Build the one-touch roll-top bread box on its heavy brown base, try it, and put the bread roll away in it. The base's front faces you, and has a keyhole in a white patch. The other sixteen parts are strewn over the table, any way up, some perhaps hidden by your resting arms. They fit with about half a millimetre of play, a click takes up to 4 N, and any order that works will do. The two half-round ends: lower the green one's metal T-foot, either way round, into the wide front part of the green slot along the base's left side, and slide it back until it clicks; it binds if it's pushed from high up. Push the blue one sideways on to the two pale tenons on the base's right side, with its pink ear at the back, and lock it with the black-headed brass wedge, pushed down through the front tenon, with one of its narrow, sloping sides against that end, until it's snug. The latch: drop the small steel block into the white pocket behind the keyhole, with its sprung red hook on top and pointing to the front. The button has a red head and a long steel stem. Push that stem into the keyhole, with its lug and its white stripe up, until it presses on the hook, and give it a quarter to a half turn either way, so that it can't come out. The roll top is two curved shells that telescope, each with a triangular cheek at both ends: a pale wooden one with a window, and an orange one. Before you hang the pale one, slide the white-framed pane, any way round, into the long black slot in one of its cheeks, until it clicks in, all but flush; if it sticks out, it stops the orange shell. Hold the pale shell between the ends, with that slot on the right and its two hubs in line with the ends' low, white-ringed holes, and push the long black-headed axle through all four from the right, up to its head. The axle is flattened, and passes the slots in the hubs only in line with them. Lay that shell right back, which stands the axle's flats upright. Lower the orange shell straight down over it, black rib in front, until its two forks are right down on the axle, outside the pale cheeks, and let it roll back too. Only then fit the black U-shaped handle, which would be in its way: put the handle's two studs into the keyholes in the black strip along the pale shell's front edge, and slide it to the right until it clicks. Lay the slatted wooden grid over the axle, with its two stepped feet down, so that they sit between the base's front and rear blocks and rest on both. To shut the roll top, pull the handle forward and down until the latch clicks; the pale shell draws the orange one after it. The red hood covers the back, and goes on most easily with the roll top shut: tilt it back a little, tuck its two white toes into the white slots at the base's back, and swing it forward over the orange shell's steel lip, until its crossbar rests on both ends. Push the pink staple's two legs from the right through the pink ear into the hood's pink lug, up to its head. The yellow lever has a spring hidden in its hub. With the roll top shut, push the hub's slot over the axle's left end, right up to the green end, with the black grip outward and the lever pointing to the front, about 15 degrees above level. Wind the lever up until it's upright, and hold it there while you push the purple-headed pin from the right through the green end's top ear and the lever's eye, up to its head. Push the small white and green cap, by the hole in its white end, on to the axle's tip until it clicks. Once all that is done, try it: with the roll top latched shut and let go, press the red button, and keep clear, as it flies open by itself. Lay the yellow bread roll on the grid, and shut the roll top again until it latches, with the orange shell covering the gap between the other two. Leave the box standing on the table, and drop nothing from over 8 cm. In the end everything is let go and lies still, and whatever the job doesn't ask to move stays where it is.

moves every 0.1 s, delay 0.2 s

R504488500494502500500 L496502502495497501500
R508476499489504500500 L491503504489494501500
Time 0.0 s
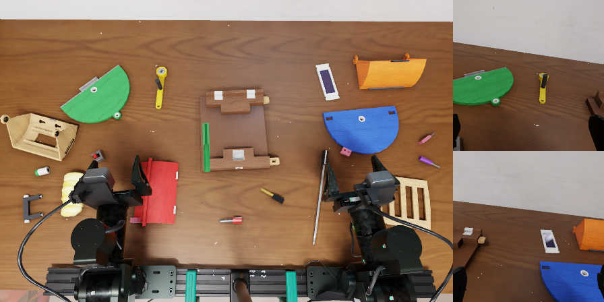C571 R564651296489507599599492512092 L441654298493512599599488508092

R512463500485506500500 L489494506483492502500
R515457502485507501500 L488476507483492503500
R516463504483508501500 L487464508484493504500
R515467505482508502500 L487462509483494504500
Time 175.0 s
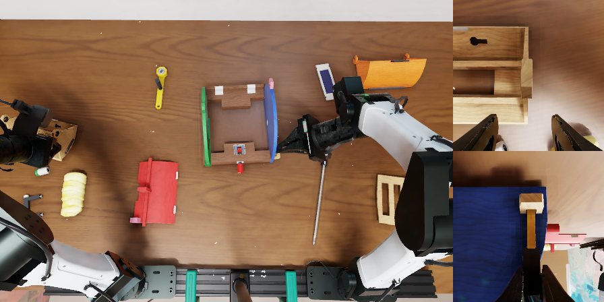C571 R533677311424565496505499400012 L392678314511592538596500473038

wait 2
R501504500
R500507500
R501509500500499500490
R501510501
R501509501500499501490
R501509500
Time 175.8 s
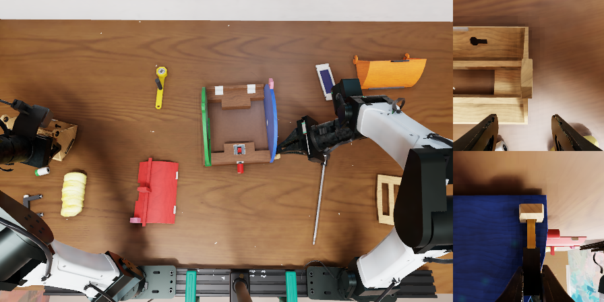C571 R532679311424565495505499400012 L392678314511592538596500473038

R501505500
R500505500501499502490
R499507500
R499508499
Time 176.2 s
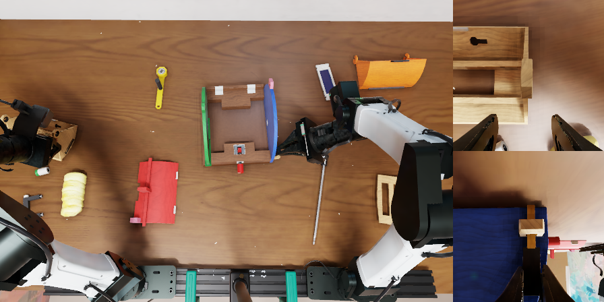C571 R532682311424564495506498400012 L392678314511592538596500473038

R500507500
R500507500
R501507500
R501508500
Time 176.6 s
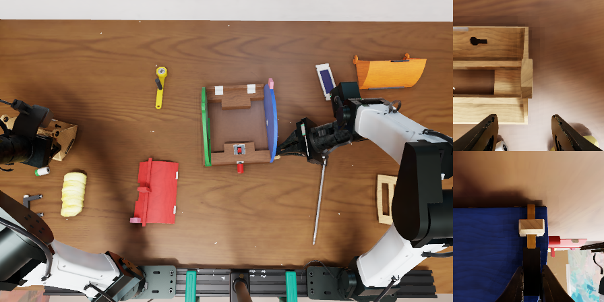C571 R532682311423563495505498400011 L392678314511592538596500473038

R501508500
R500507500
R501507500
R501508500
R501508500
R501508500
R501508500
R501508500
R501507500
R500505500
R500502500500500500490
R500502500500500500514
R500502500500500500509
R500502500500500500506
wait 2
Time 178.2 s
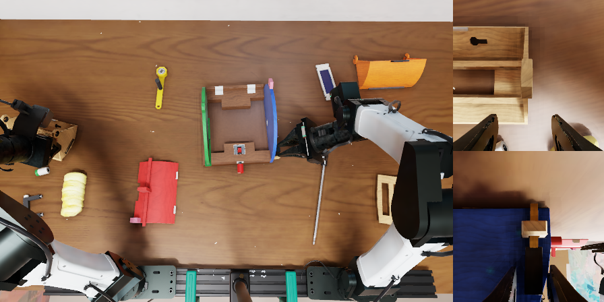C571 R532682311422563496505499400022 L392678314511592538596500473038

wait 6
R505497500 L500504501
R510493501 L500507502
R515488502 L501510502
R518485507503500500500 L503512501
R517484509504500500500 L504512500
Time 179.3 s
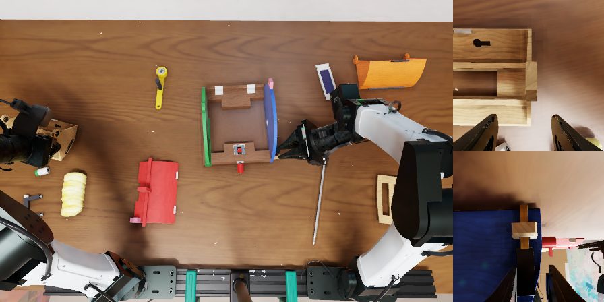C571 R533682310422563493505496400020 L391678315510591539596501473038

R511488510506499500500 L505515499
R507490511507499499500 L506517499
R505492510506499499500 L506515497
R505492509505500499500 L507516496498500498500
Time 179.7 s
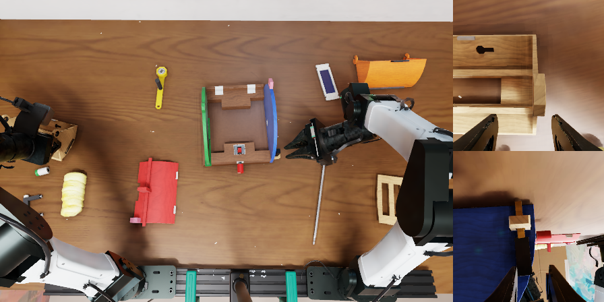C571 R537680309422562493505495400020 L390680317509591540596503472038

R505492509504500499500 L506516496
R504493509504500499500 L507516496497500497500
R504494508504500499500 L508517496497500497500
R503497504 L507517497497499497500
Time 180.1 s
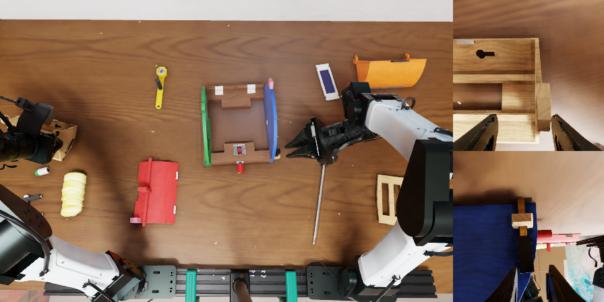C571 R537679310422562493506496400020 L390682318509591541596503472038

R502498502 L507515497498499498500
R501498501 L507514495497499498500
R500497501 L507512494497499497500
R500497501 L506511493497499498500
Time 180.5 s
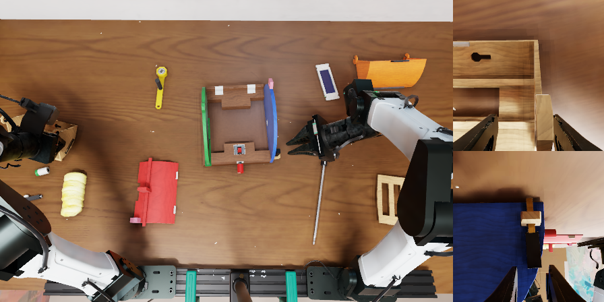C571 R538678311422563495506498400020 L391683318509591541596503472038

R500498500 L506510493497499498500
L505510493497499498500
L505510494497500498500
L504508495
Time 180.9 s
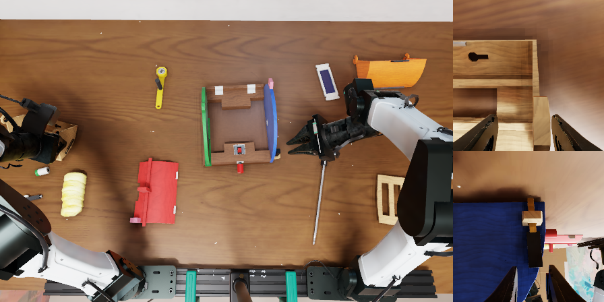C571 R538678312423563495506498400020 L391684318510591541596503472038

L503505496
L502503498
hold
L501500500500500500462
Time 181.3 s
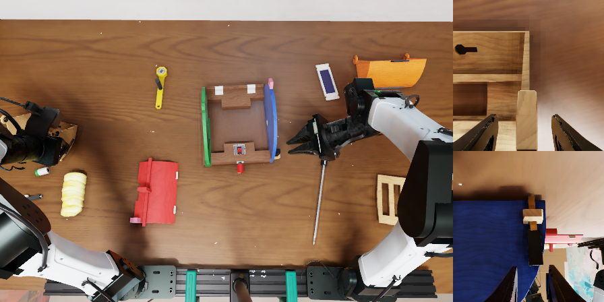C571 R538678312423563495506499400020 L392686317511592539596501472038

L500500500500500500462
L500500500500500500486
hold
hold
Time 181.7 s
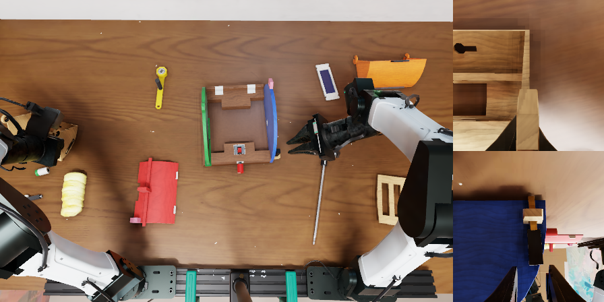C571 R538678312423563495506499400020 L392687317511592538596500472004

hold
L500494500
L500488500
L500474500
L498459501
L496462504503500502498
L492468509506500505498
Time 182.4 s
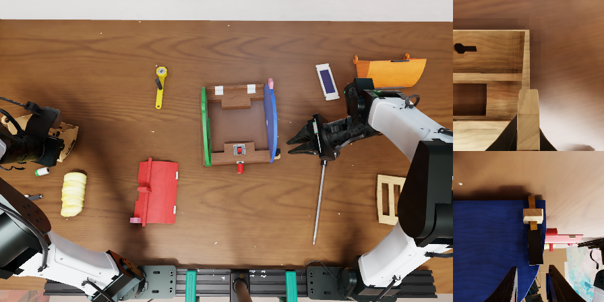C571 R538678312423563495506499400020 L394685315513593535596497472004

L491474510507500505498
L493477508506500505498
L493477508506500505498
L493477508506500505498
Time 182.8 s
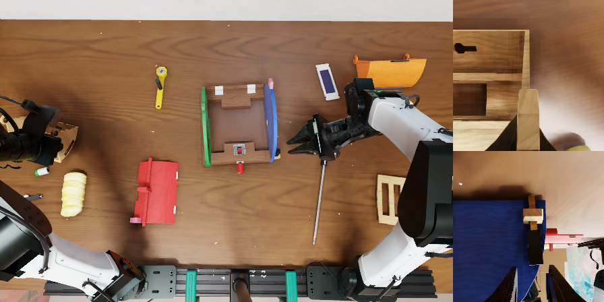C571 R538678312423563495506499400020 L394682315515593534596495472004

L493480507505500504498
L495487505503500502498
L498495502
hold
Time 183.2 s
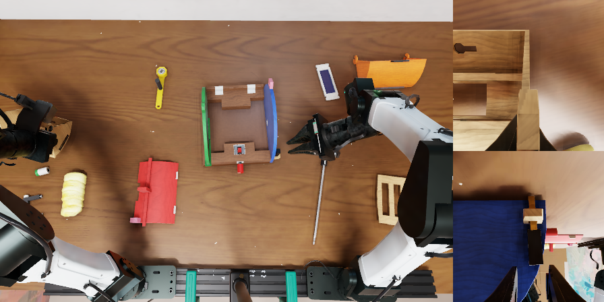C571 R538678312423563495506499400020 L393677317511592538596500472004

hold
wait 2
R507498506505496498500 L495498507500494502498
R514497511509493495500 L491496515500488504498
R518498520515488492500 L485497523501481506498
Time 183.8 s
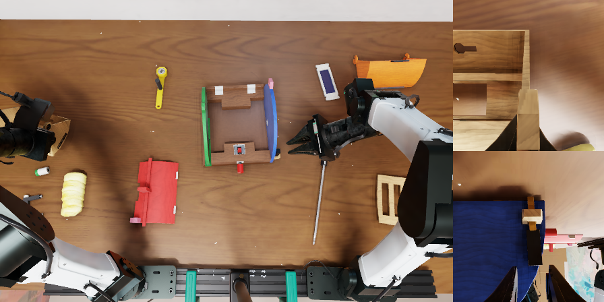C571 R538678311423563495506499400020 L392676317511592538596500472004

R519501526520485490500 L483500527501476507498
R518507526520483489500 L483504526502473506498
R518512523518482488500 L482508524502471505498
R518514523517481487540 L483510522502471504498
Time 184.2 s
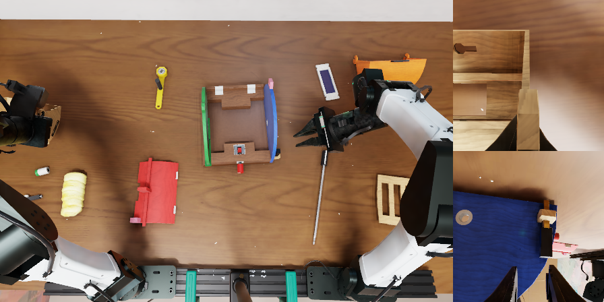C571 R543675316427569497516513402020 L388673325497590544599509488004

R519513523517481487540 L484513521503471503498
R520513524516480487531 L485512522505471502498
R520513524516480487513 L485510522507471502498
R520514525516480486507 L487509521508471501498
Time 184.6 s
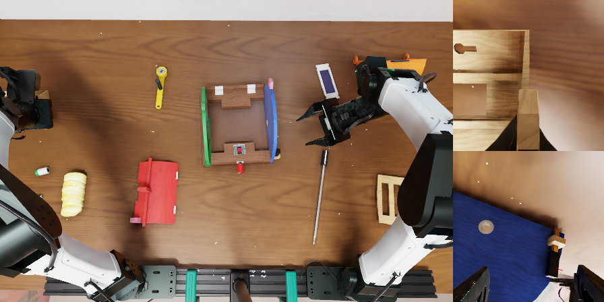C571 R548676322436577499535528410062 L384671335481585549598514513004

R520513524515479486500 L487508520509472501498
R520513525514479486500 L489506519511473500498
R520513525514479486500 L489505519512473500498
R520513524513478485500 L491505518513474499498
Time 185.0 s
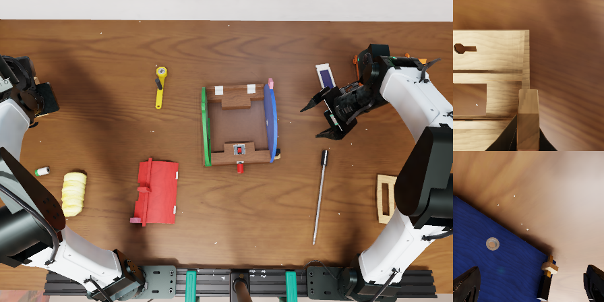C571 R553678328445583501552536422072 L382670343468579553593513536004

R521513524512478485500 L493506517513474499498
R520513525512477485500 L494505516514475498498
R518513524511477485500 L494505515515476498498
R518513524511477484500 L495504514516476498498
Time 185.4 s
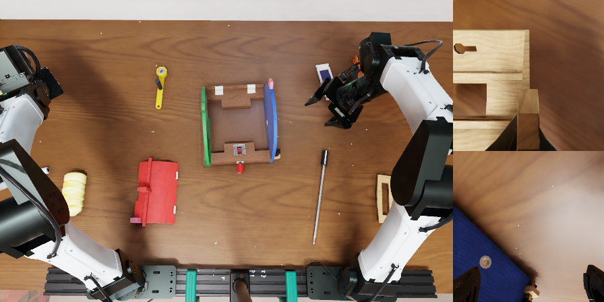C571 R559679336457590504573538443072 L381667352455568558581503559004

R518513524510477484500 L496505512516477497498
R518513525509476483500 L498506511516478496498
R518513525508476483500 L499506510517478496498
R519513525508476483500 L499506509518479496498
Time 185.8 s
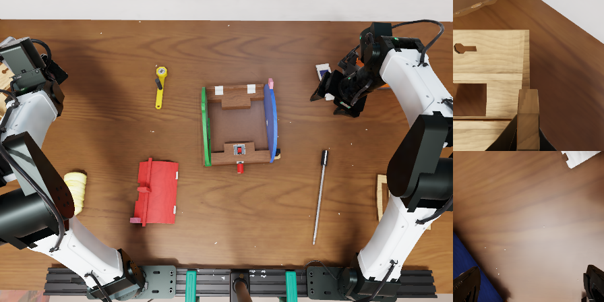C571 R564680343468594508588532464072 L381663359445557561568488572004

R518513524507476483500 L500506508518479495498
R518513524506476482500 L501508505518480494498
R518514525506476482500 L502508505518481494498
R516516523505477483500 L503508504519482494498
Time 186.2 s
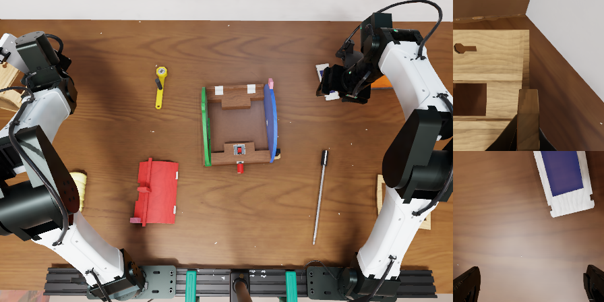C571 R570681350481597512597521487072 L383659364437545564555467577004

R514517522504479484500 L504509503519482494498
R509522519502484487500 L505511501519483493498
R504527516501489491500 L506513500518484492498
R500523512500493494500 L506514499518484492498
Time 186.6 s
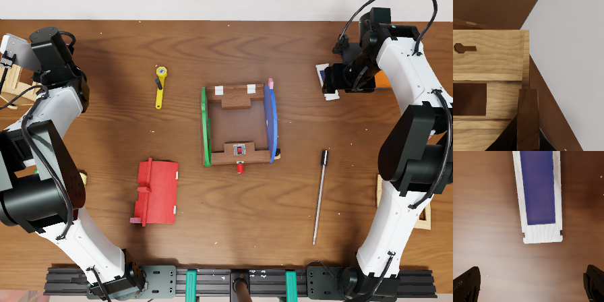C571 R576683355492599515599507508072 L385654368431533564542445573004

R498517508499496496500 L506515498519485492498
R497512506499497497500 L507515497519485492498
R497510507500498498500 L508516496519486491498
R497510507 L509518495519487491498
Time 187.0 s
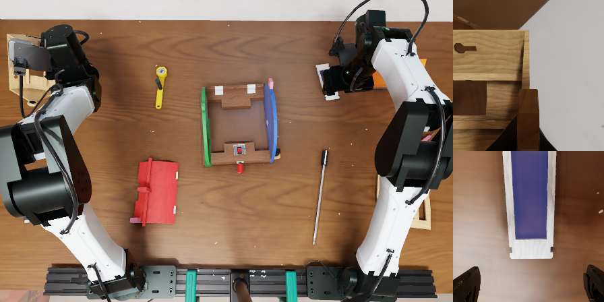C571 R577687357496599515599502514072 L388651371426522564529426560004

R496510507 L509519494519487491498
R497509504 L509522492519488491498
R498505503 L509524491518488490498
R500501502 L510527490517489490498
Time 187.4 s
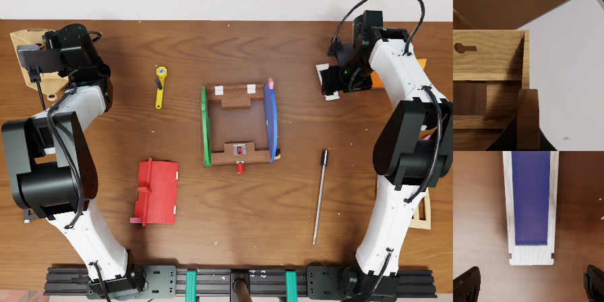C571 R577688358497599515599501515072 L392648372423513562519412543004

R501499502 L511529490518489490498
L510531489516490490498
L509533488514491491498
L506535488510492492498
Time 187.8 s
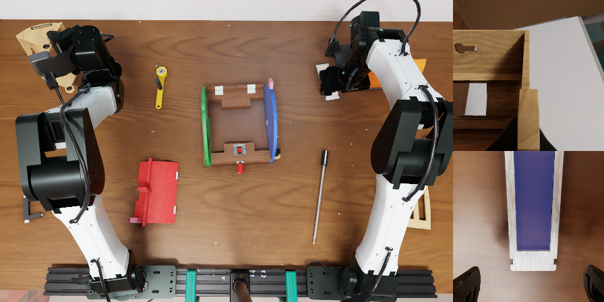C571 R576690358497599515599500516072 L396645373419504558507401516004

L504538489506493494498
L502540490501494496498
L501540491497495497498
L501539492495496498498
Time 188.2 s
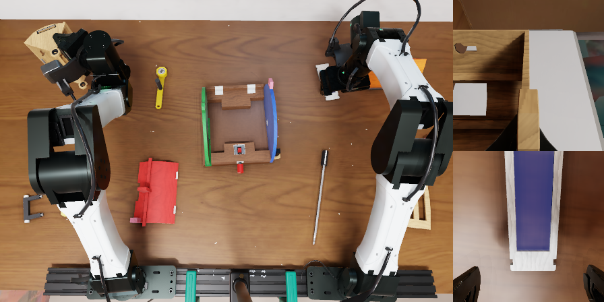C571 R576689358497599515599500516072 L398647372416500555500400499004

L501537492495497499498
L501537492494497500498
L502539492493497500498
L502536492493497500498
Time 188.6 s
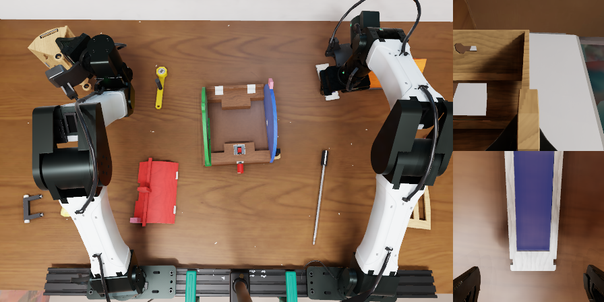C571 R576689358497599515599500516072 L398650372416500554498400497004

L502532492493497500498
L502529492493497500498
L501528492493497500498
L501528492493497500498
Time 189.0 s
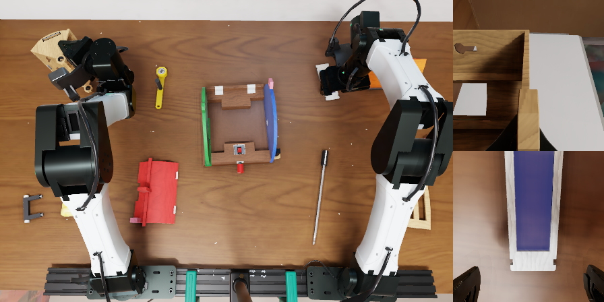C571 R576689358497599515599500516072 L398653372416500554498400497004

L502528492493497500498
L501524494494498500498
L501514496496499500498
L500504498
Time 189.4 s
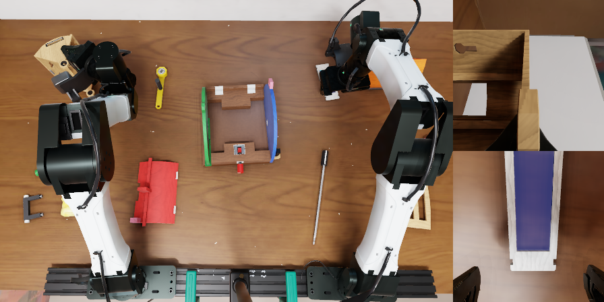C571 R576689358497599515599500516072 L399657371415502552498400500004

hold
hold
L500500499500500500531
L500500499500500500531
L500500500500500500520
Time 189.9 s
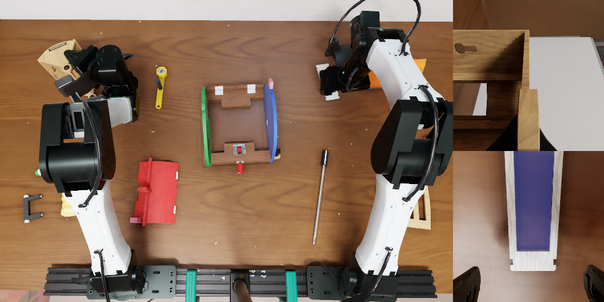C571 R576689358497599515599500516072 L399660370414503552498400502009

hold
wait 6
L506499497
L512499494
L522499487
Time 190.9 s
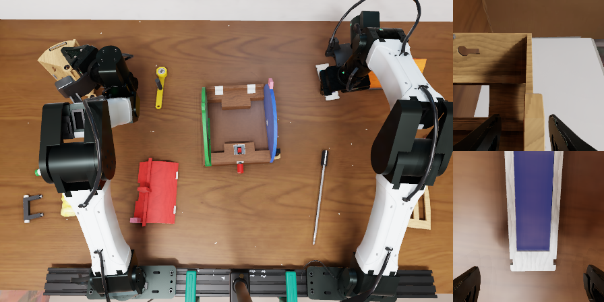C571 R576689358497599515599500516072 L399660369414503551498400503034

L529496482
L529474479
L526454476
L519435475501499501493
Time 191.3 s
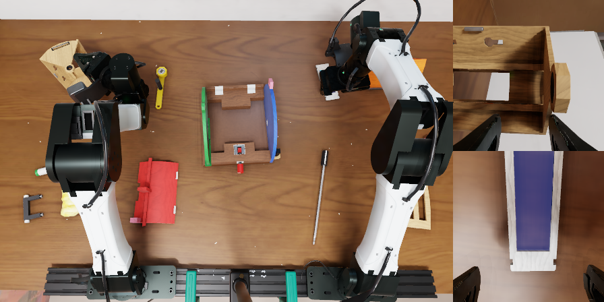C571 R576689359497599515599500516072 L407663366416504553498400505034

L516425474499500502493
L505436479493503505500
L497452485488505507500
L490473494482508509500
